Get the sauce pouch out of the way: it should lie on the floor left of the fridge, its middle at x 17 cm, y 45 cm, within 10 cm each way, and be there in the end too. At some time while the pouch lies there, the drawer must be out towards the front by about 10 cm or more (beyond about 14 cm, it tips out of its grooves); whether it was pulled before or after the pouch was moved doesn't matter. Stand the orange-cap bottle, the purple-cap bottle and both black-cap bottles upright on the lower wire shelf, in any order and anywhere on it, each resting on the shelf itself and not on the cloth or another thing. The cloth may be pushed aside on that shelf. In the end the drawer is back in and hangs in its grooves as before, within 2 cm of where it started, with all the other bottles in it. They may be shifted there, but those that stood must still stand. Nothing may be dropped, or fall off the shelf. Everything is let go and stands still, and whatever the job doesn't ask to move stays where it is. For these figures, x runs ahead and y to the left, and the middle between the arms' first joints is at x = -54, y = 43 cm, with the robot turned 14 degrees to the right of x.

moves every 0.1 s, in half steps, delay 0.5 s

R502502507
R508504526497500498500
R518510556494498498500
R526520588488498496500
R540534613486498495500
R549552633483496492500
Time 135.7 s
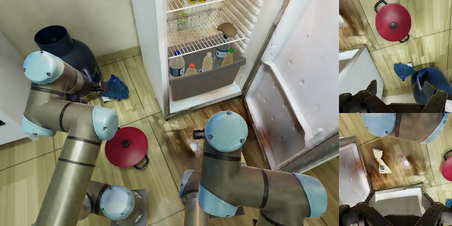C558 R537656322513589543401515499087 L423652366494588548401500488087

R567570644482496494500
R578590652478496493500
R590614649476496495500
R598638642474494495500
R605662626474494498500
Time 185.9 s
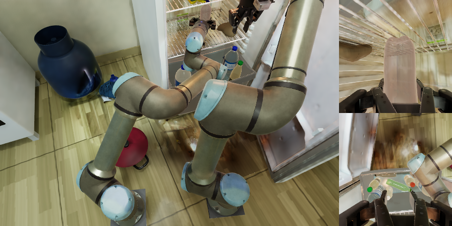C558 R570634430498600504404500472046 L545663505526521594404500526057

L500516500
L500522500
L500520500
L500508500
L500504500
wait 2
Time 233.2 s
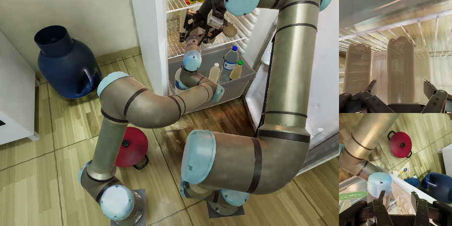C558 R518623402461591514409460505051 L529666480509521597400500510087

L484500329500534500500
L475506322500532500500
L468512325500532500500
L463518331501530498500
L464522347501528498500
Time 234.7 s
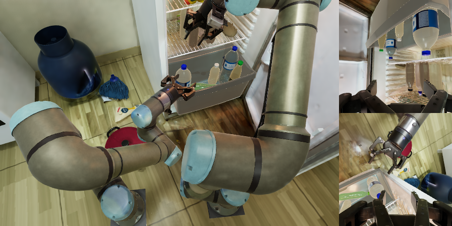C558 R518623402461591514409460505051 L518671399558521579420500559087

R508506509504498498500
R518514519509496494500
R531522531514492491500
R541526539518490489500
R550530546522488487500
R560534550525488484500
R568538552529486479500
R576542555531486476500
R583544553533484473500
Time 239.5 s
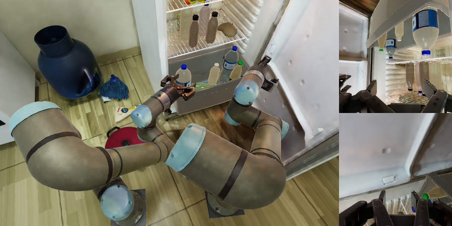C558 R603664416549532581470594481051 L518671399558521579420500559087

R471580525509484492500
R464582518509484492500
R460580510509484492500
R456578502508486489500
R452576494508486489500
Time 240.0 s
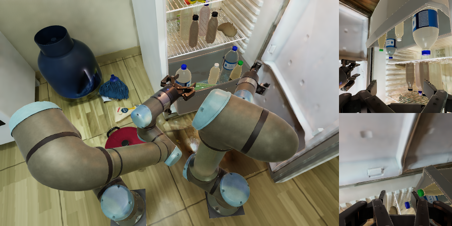C558 R600677425543525587476596484051 L518671399558521579420500559087

R448572486507484490500
R445568480509484492500
R445560476507486490500
R446556472507488490500
R446548469506488492500
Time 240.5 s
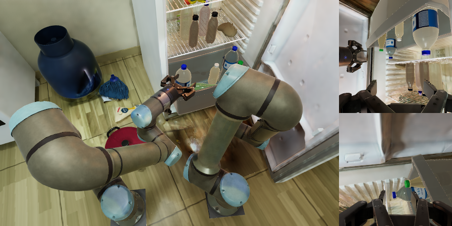C558 R591696428533514593486598490051 L518671399558521579420500559087

R449542468506490492500
R455534470505490494500
R461528473505492494500
R468522476504494495500
R478516483502496497500
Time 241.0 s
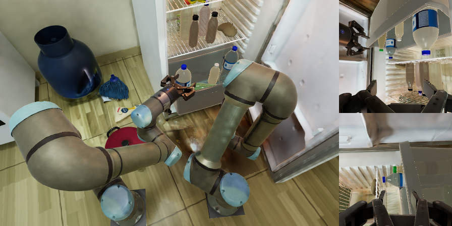C558 R579710423523506597494600495051 L518671399558521579420500559087

R486510489
R494506495
hold
hold
hold
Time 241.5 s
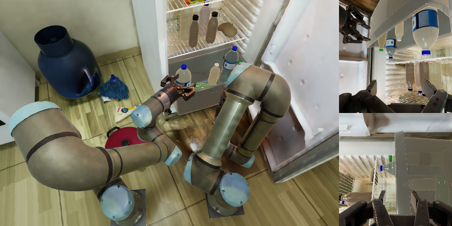C558 R569717417516501599499600499051 L518671399558521579420500559087

hold
R496502522
R482498564
R470492583
R476490555
R492494517
hold
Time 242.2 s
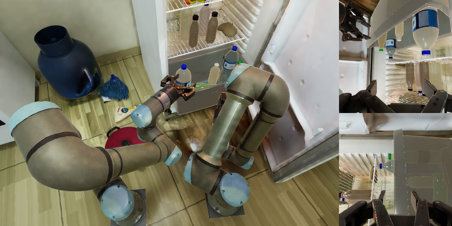C558 R568718416516501599499600499051 L518671399558521579420500559087

hold
hold
hold
R500494500
R500492500
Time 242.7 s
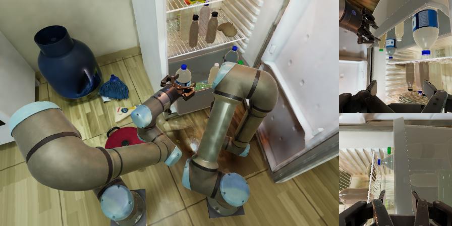C558 R564717427516501599499600499051 L518671399558521579420500559087

R500488500
R500488500
R500484500
R500482500
R500484500
R500490500
R498492499
R498492499
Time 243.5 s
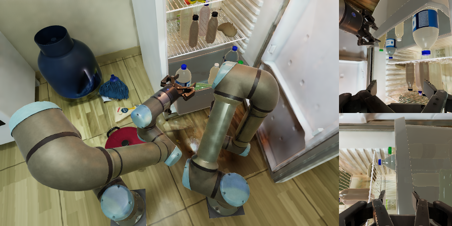C558 R564716427515502599499600499052 L518671399558521579420500559087

R498492499
R500492500
R498492499
R498492499
R500492500
R500494500
R500494500
R498494499
R498494499
R499494502
R498494503
R497494508
R494494511
R495494514
R493494515
R494494518
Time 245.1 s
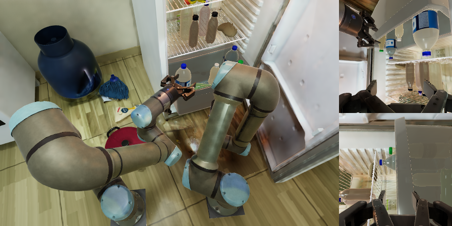C558 R564715427516502599499600499052 L518671399558521579420500559087

R493494520
R493494520
R493494520
R493494520
R493494520
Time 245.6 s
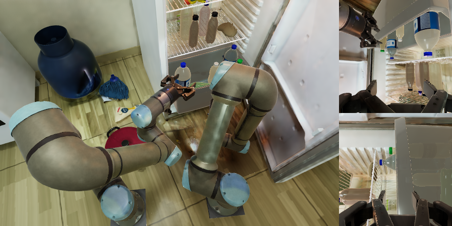C558 R564715430516502599499600499052 L518671399558521579420500559087

R493494520
R493494520
R493494520
R491494521
R491494521
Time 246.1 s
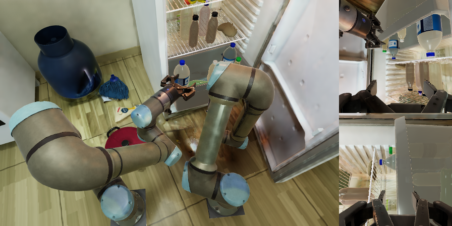C558 R562715434516501599499600499052 L518671399558521579420500559087

R491494521
R493494520
R493494520
R493494520
R491494521
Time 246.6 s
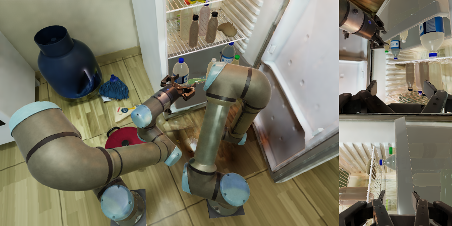C558 R561715438516501599499600499052 L518671399558521579420500559087

R491496521
R491496518
R491496518
R491496518
R491498521
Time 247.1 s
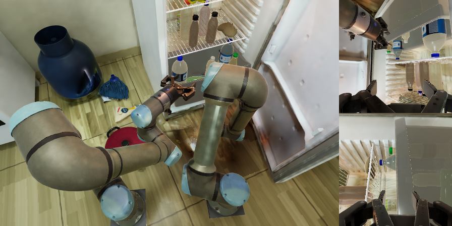C558 R559715443516502599499600499052 L518671399558521579420500559087

R493498520
R491498521
R491496518
R490498520
R491498518
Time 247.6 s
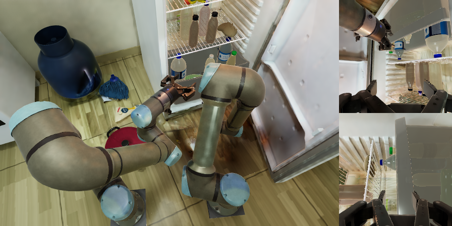C558 R558714447516501599499600499052 L518671399558521579420500559087

R494498518
R493496515
R494496511
R495498506
R498502503
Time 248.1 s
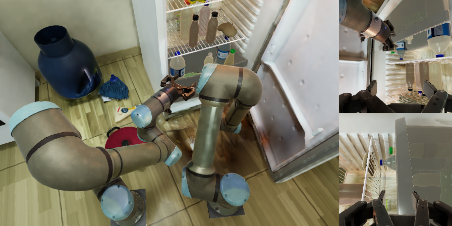C558 R556714451516501599499600499052 L518671399558521579420500559087

R499506502
R499510502
R497514500
R501512496501500498536
R504508488500500500536
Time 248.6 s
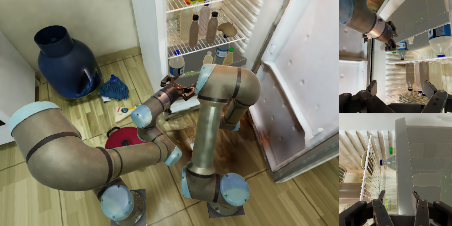C558 R555714454516501599499600499052 L518671399558521579420500559087

R506506482498500499534
R507506480497500500521
R506502482500500500509
R507500485
R505502486
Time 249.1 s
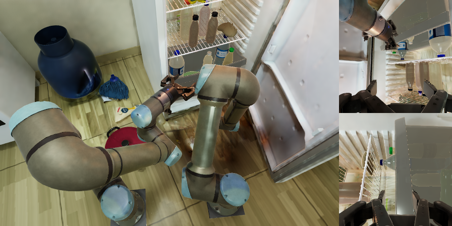C558 R555715453516499599500600501060 L518671399558521579420500559087

R504504488
R503502490
R504502491
R504502491
R504502491
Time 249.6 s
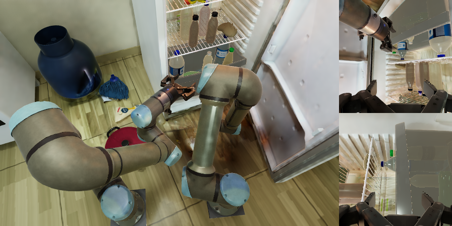C558 R557715449516499599500600501087 L518671399558521579420500559087

R502502494
R504502495
R502502494
R502502494
R502502494
